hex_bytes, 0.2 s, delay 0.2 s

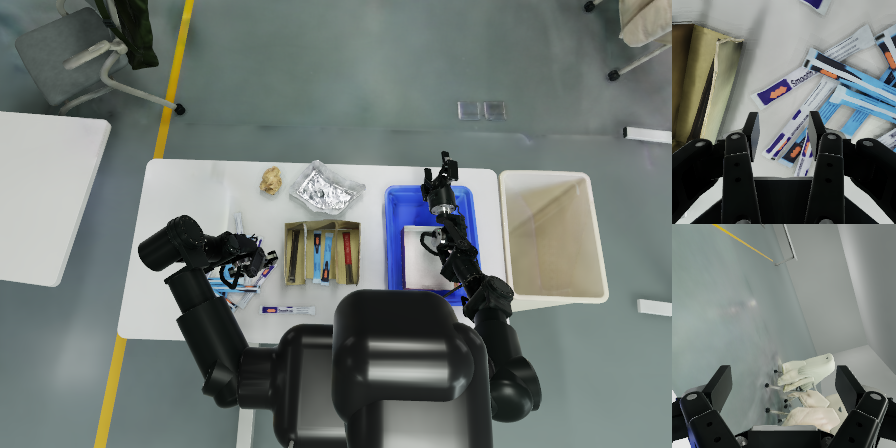R 295 1142 551, -2 14 99, 35 -92 14, 87. L -220 1227 244, 0 100 3, -93 1 -38, 43. Camera 1351, 0 95 30, 100 0 0

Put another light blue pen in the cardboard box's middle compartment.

8008008008008008000006F6A9A8D97DE81057E81A
